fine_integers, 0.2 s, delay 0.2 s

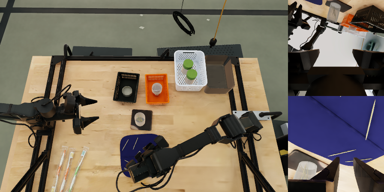R -121 11 60, 38 32 -86, -67 74 -2, 17. L 29 206 160, 18 -97 -17, 93 23 -28, 80. Camera -273 -2 1023, 39 1 -92, 1 -100 -1
-12088,1127,5999,-9485,24575,2307,1663,2911,20649,15961,9944,16309,-11925,7980

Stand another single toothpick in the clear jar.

-16328,891,3085,-10853,24992,2350,1860,2909,20647,15967,9941,16311,-11931,7980
